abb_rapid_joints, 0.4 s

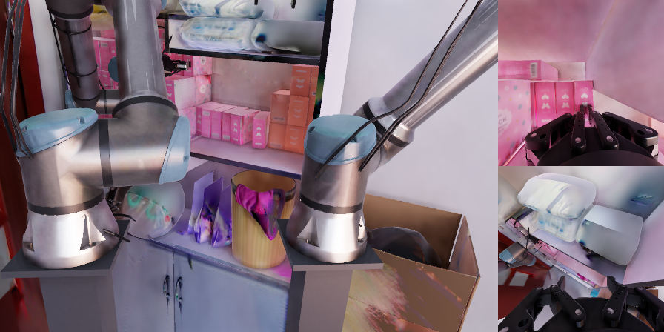R joints -43 -53 -109 -85 68 -136, 377 -163 450, 52 1 -85, -2 -100 -3, 88. L joints -76 -135 -98 53 41 -180, 772 76 268, 82 -57 0, -57 -82 1, 11. Camera -564 -3 373, 93 -12 -35, -11 -99 5
T_ROB_R: MoveAbsJ [-42.6,-52.6,-109.1,-85.1,68.3,-135.7], vmax, fine, tool0;
T_ROB_R: g_MoveTo 87.6;
T_ROB_L: MoveAbsJ [-76.3,-135.0,-97.8,53.1,41.3,-180.3], vmax, fine, tool0;
T_ROB_L: g_MoveTo 10.6;

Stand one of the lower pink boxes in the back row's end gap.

T_ROB_L: MoveAbsJ [-76.6,-135.3,-97.2,52.7,41.6,-180.3], vmax, fine, tool0;
T_ROB_L: g_MoveTo 10.5;
